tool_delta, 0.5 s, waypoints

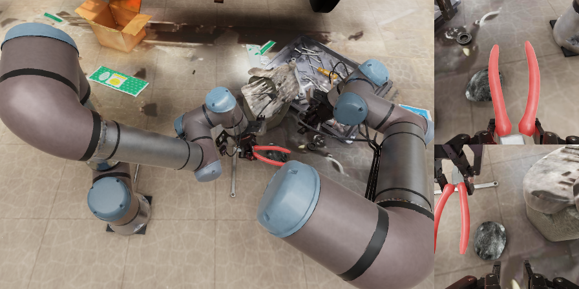R 320 782 476, -32 95 2, 22 5 97, 31. L 145 833 398, 44 89 -10, -23 0 -97, 47. Camera 935, 1 89 46, 100 -1 0

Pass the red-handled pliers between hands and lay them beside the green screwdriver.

R453700507486488590511 L363543418461493576460
